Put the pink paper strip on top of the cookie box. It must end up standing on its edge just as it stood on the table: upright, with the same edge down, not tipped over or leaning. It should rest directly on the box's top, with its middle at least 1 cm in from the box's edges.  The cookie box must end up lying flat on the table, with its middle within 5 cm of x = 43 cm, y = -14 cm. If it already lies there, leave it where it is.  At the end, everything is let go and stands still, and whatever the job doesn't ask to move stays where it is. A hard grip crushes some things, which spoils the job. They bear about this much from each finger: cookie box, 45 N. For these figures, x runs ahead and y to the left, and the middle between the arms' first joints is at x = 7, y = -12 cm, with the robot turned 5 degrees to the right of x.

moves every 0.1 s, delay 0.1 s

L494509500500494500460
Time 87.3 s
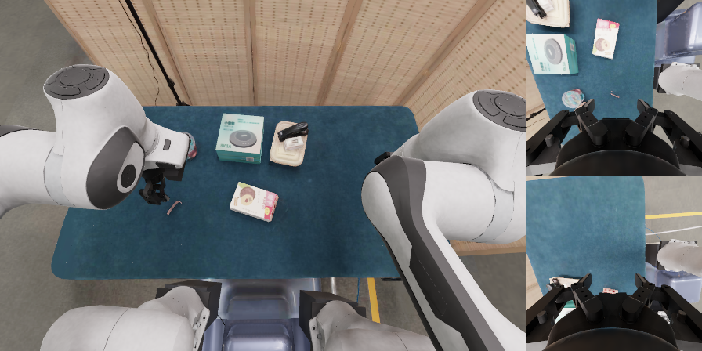C568 R569637290500600500490500401085e558554172 L444639301497600498491498400085e435553184

L488518499500488500460
L482528499501484500460
L481531500501483500467
L488519500501490500476
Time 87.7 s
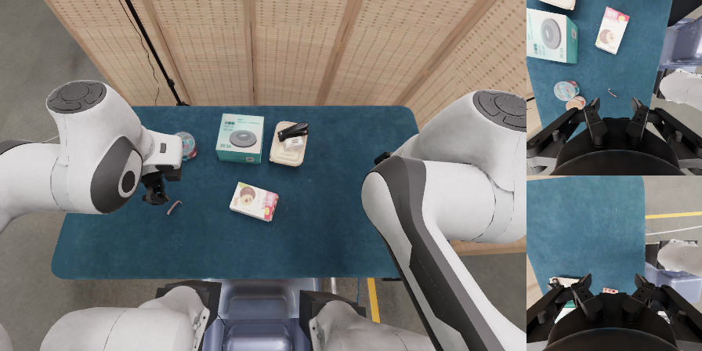C568 R569637290500600500490500401085e558554172 L437648300497600498513499401055e437553185

L489519500500489499485
L486523500501484499493
L487522499500489500500
L489523500501489500500
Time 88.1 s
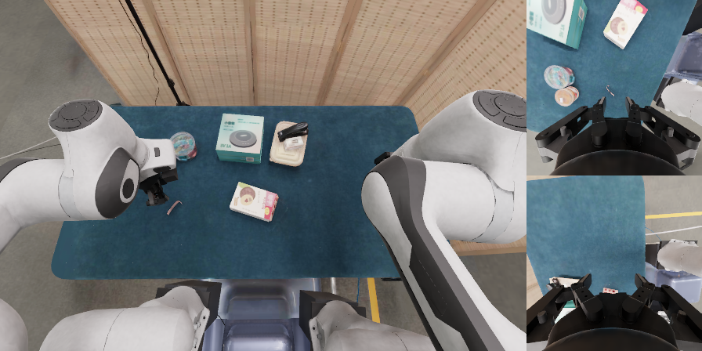C568 R569637290500600500490500401085e558554172 L432658299499600498530499404040e439551189

L489522501501484500500
L489521500500489500500
L490525499500489500500
L490524501501484500500
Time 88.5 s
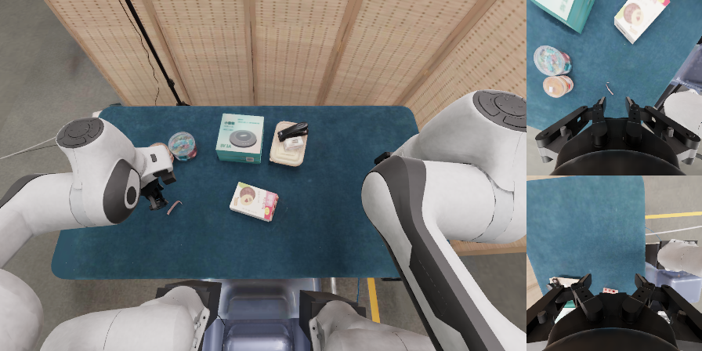C568 R569637290500600500490500401085e558554172 L427667299499600499550499414040e440549195

L490521500501489500500
L492525500500489500500
L493525501500484500500
L493522500500489500500
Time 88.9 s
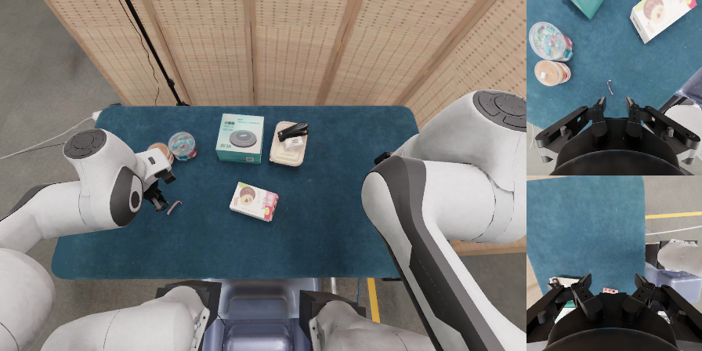C568 R569637290500600500490500401085e558554172 L423677299499600499566499425040e440547203

L494522500501490500500
L496518501501488500500
L494524500500489500500
L497516501500494500500
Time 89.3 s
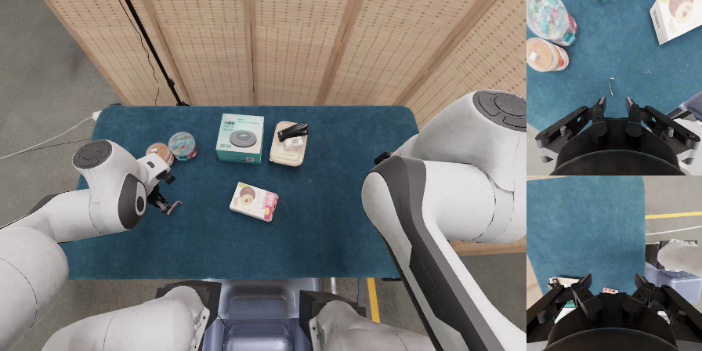C568 R569637290500600500490500401085e558554172 L421685299500600499576500435040e440546210

L499509502501495500500
L500508500501494500500
L499513499500494500500
L499511500500495500500
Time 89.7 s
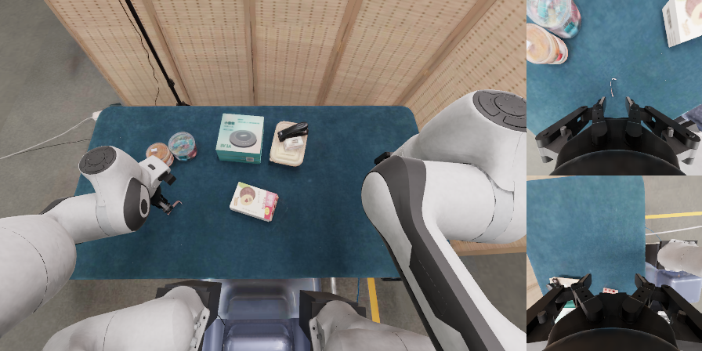C568 R569637290500600500490500401085e558554172 L421689299500600500581500442040e439546217

L499507502500496500500
L499507501500497500500
L500508500500497500500
L500508501500496500500
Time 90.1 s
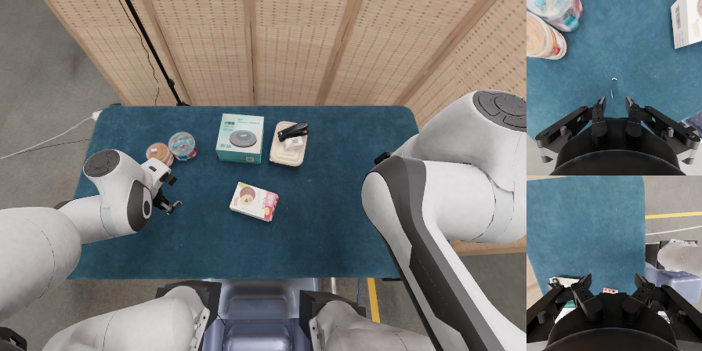C568 R569637290500600500490500401085e558554172 L421692299500600500584500445040e438546221

L500505500
L499503500
hold
hold
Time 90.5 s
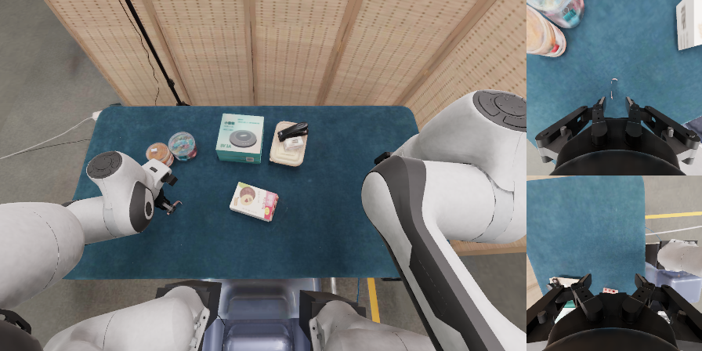C568 R569637290500600500490500401085e558554172 L421694299500600500585500447040e436546227

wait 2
L498511504
L497521507
L497518506
L498514504
L499511502
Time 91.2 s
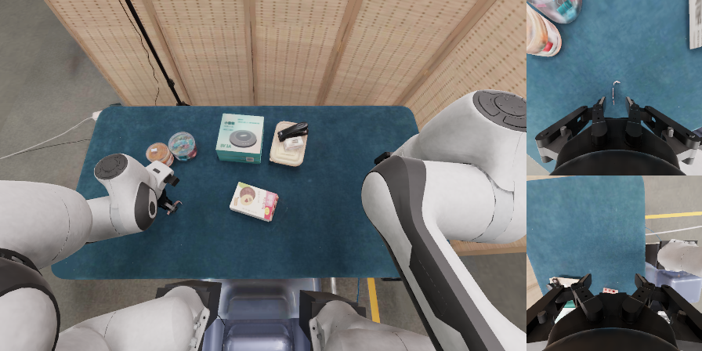C568 R569637290500600500490500401085e558554172 L420701301500600500585500447040e434548236

L499517501
L499512501
L499506502
L499505501
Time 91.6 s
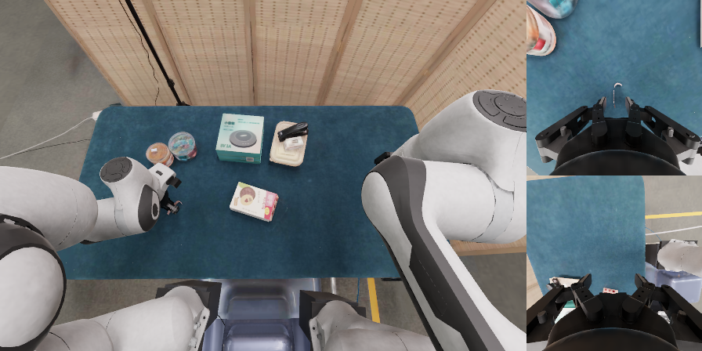C568 R569637290500600500490500401085e558554172 L420705301500600500585500447040e432549242

L500508500
L499509500
L499507500
L499507500
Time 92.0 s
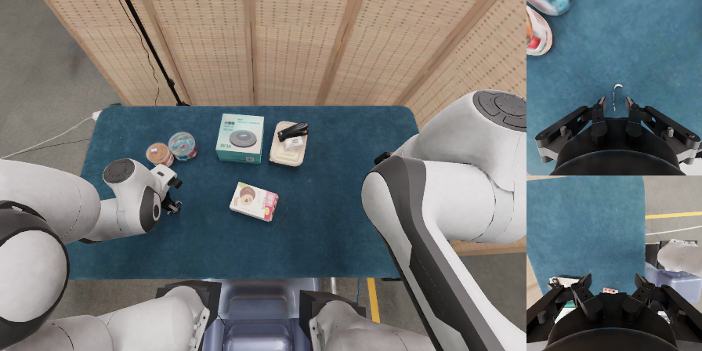C568 R569637290500600500490500401085e558554172 L419708301500600500585500447040e431550244

L500506500
L500504501
hold
hold
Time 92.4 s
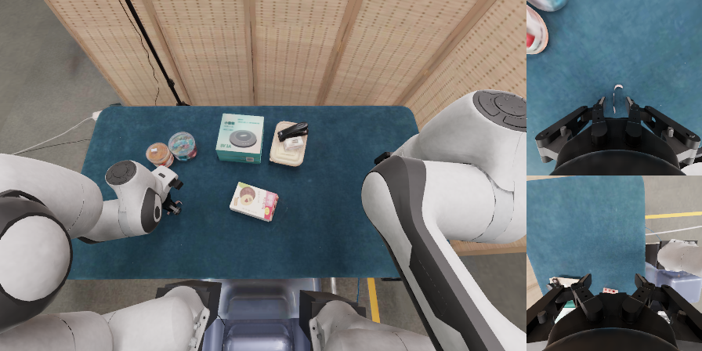C568 R569637290500600500490500401085e558554172 L420710302500600500585500447040e430551247

hold
hold
L499500499500499500460
L499501499500499500460
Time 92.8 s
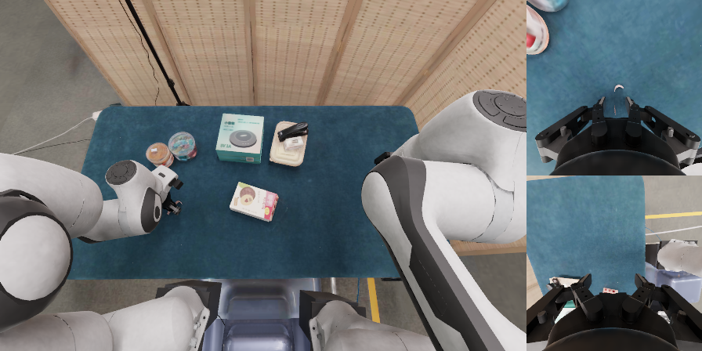C568 R569637290500600500490500401085e558554172 L419710301500600500585500447032e430551247

L499501499500500500463
L500501499500500500472
L500500500500500500481
L500500500500500500490
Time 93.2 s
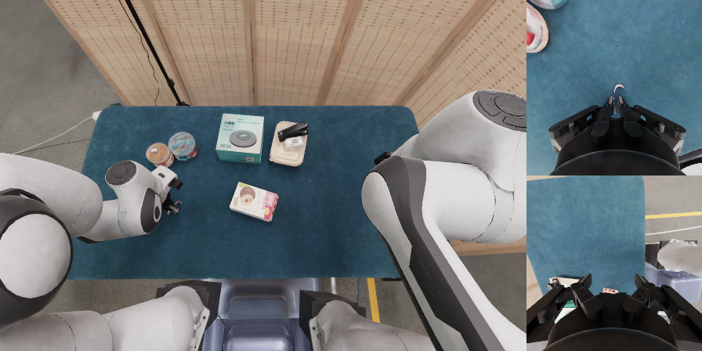C568 R569637290500600500490500401085e558554172 L419710301500600499585500448002e430551247

hold
hold
L500493500
L500486500
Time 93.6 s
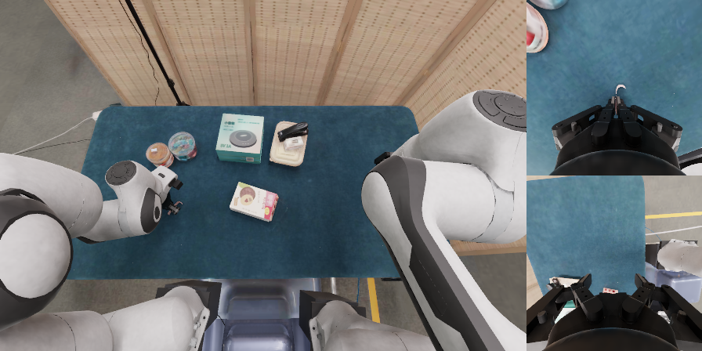C568 R569637290500600500490500401085e558554172 L419709301500600500585500448002e431550243

L502475501
L505469501
L508467502
L511468504
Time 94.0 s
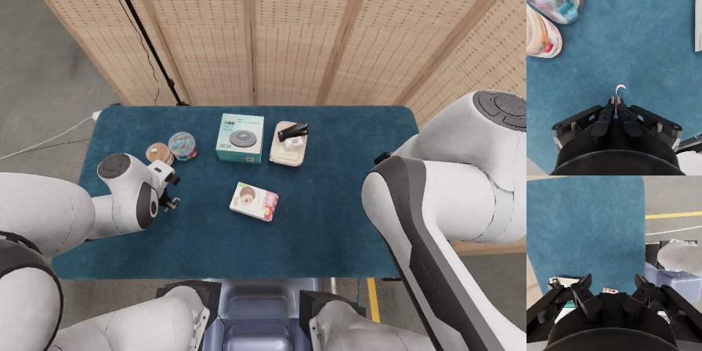C568 R569637290500600500490500401085e558554172 L421698303499600500585500448002e434548234

L508483502
L503495500
L500503498
hold
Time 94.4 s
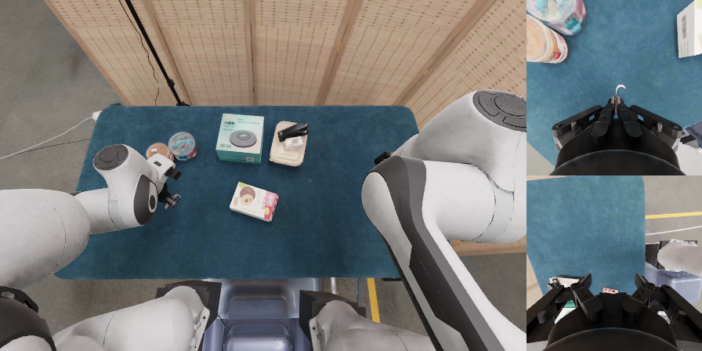C568 R569637290500600500490500401085e558554172 L423694303500600499585500448002e437546227

hold
hold
L514495500
L528491501
L527492500
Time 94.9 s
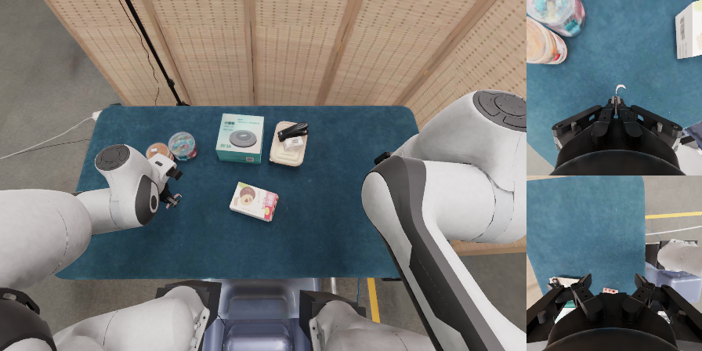C568 R569637290500600500490500401085e558554172 L430692304500600500585500447002e438546225

L525494499
L525495499
L537492500
L525494500
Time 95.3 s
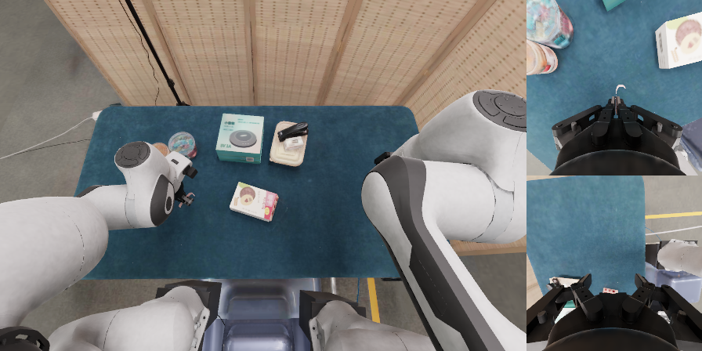C568 R569637290500600500490500401085e558554172 L440690304500600500585500447002e440546222

L521496500
L526497500
L539496501
L525497500
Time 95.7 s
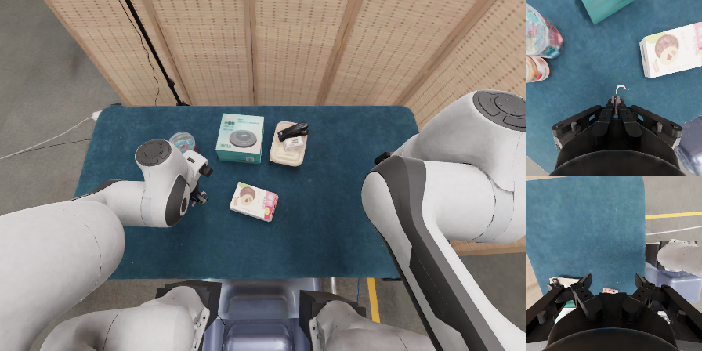C568 R569637290500600500490500401085e558554172 L453688304500600500585500447002e443546220

L520498500
L525499500
L540498501
L526499501
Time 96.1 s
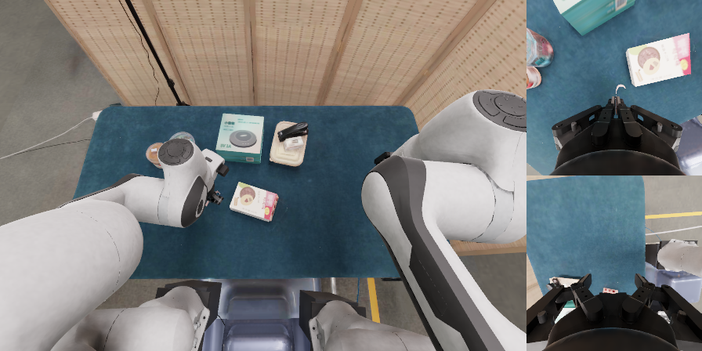C568 R569637290500600500490500401085e558554172 L463687304500600500585500447002e444546220

L520501501
L525502501
L539502501
L526501501500501500497
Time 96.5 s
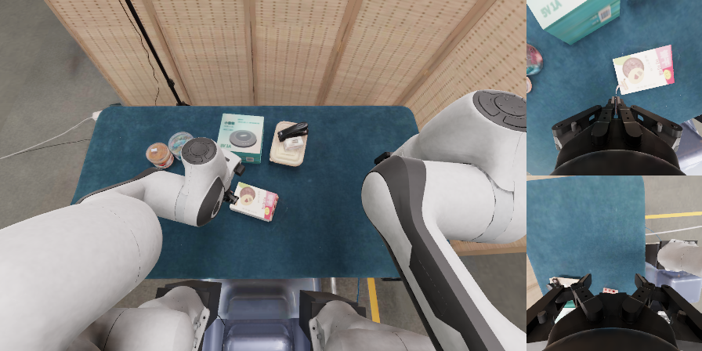C568 R569637290500600500490500401085e558554172 L475687304500600500585500447002e446546223

L520504501
L524507501
L535509501
L524506502
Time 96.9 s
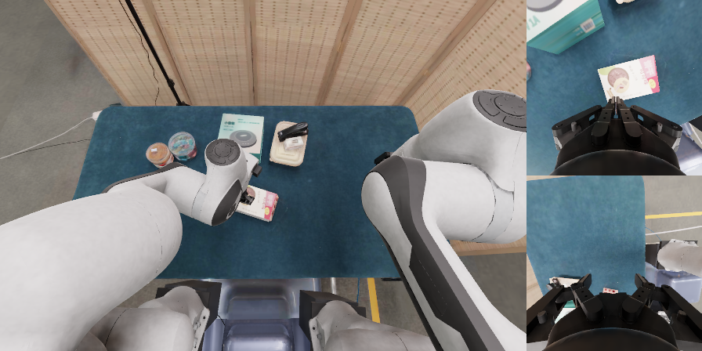C568 R569637290500600500490500401085e558554172 L487690304500600499584500446002e447547230

L510510502
L506513501
L509516500
L508512502
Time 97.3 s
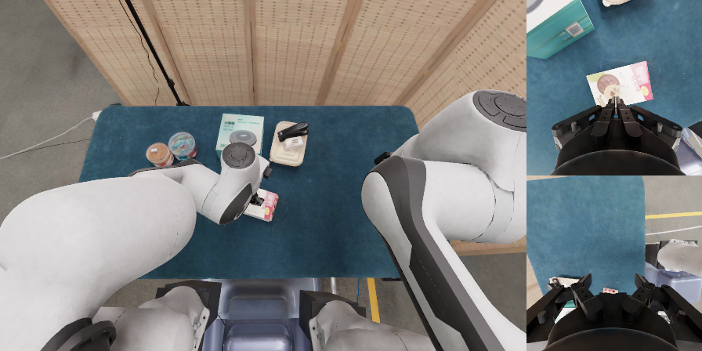C568 R569637290500600500490500401085e558554172 L490695304500600499585500447002e448548236

L505508502
L504507501
L504507501
L504506501
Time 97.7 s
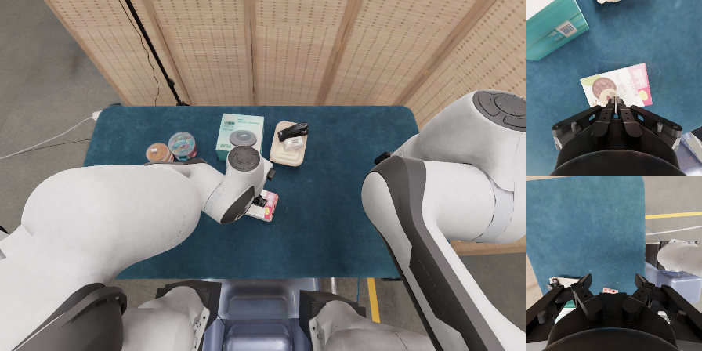C568 R569637290500600500490500401085e558554172 L492698304500600500585500447002e448550241

L504506501
L503506501
L502504501
L501501501
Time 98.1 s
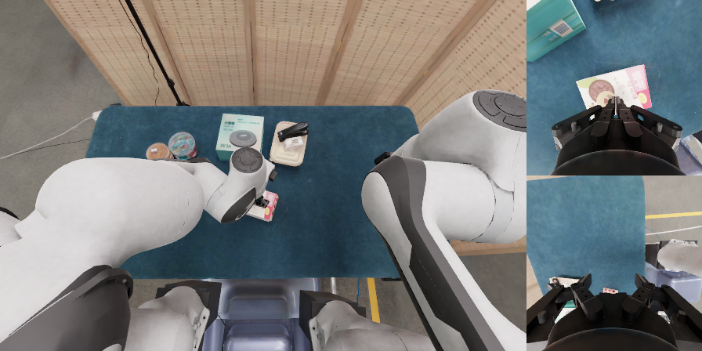C568 R569637290500600500490500401085e558554172 L493700304500600499585500447002e448551244

hold
hold
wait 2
L499500500500500500540
L499500500500500500540
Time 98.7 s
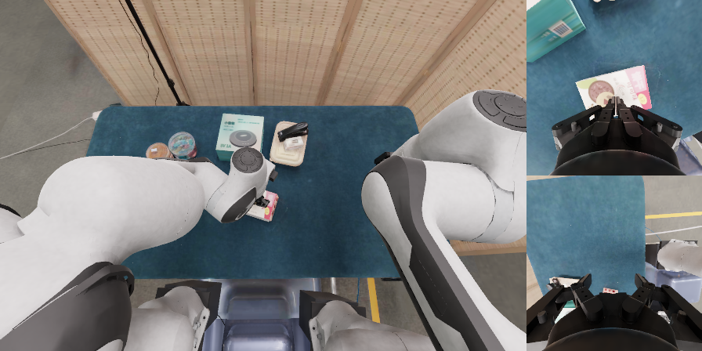C568 R569637290500600500490500401085e558554172 L493699305500600500585500447005e448551244

L499499500500500500540
L500499500500500500536
L500494500500500500528
L500489499500500500519
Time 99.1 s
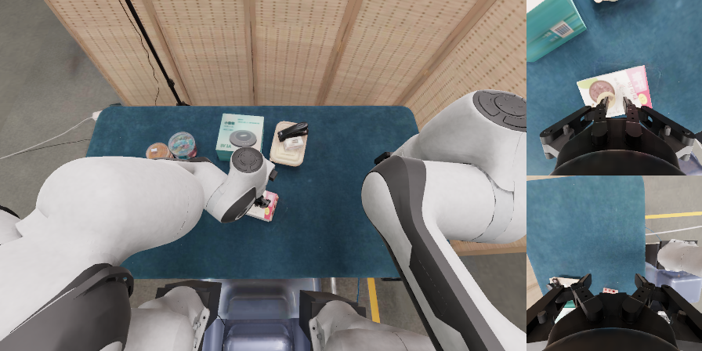C568 R569637290500600500490500401085e558554172 L493698305500600500585500447043e448550240

L500477499500500500511
L500469499
L505462496
L510459492
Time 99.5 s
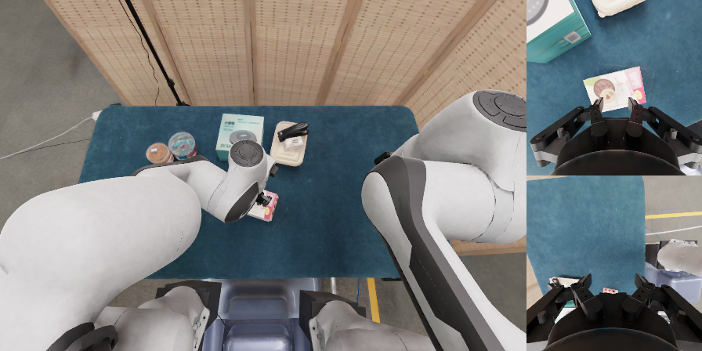C568 R569637290500600500490500401085e558554172 L494687305500600500585501447050e448548230

L517461488
L519463487
L517473489
L514480490
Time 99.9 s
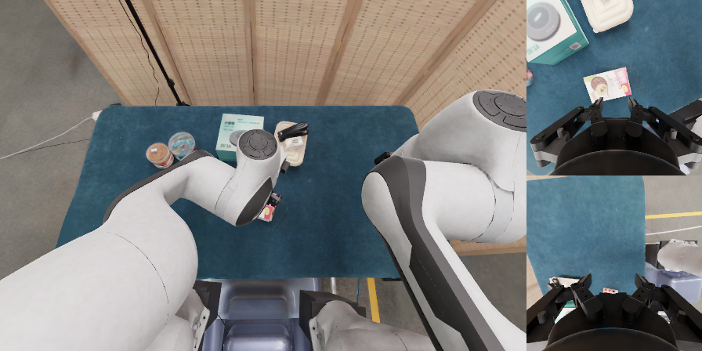C568 R569637290500600500490500401085e558554172 L501671300500600500585500447050e448546216

L507492495
L502499499
L499502501
L499502501
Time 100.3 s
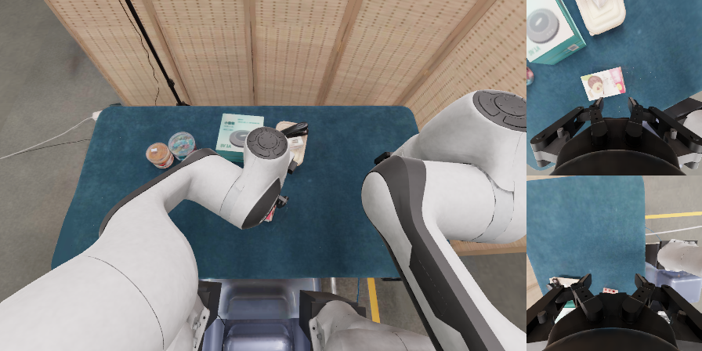C568 R569637290500600500490500401085e558554172 L503669298500600500585500447050e447547212

hold
hold
hold
hold
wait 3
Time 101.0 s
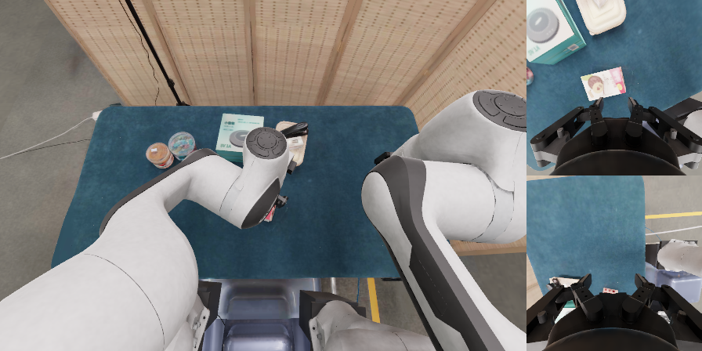C568 R569637290500600500490500401085e558554172 L503669299500600500585500447050e447547213

hold
hold
hold
hold
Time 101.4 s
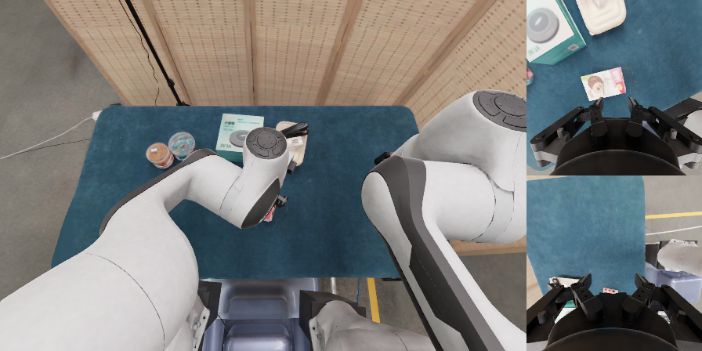C568 R569637290500600500490500401085e558554172 L503670299500600500585500447050e447547213

hold
hold
hold
hold
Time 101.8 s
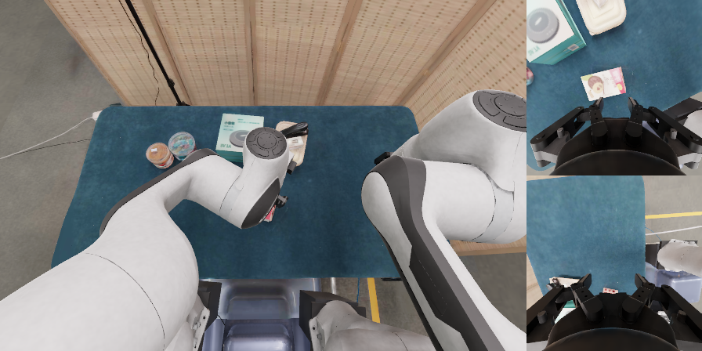C568 R569637290500600500490500401085e558554172 L503670299500600500585500447050e447547213

done
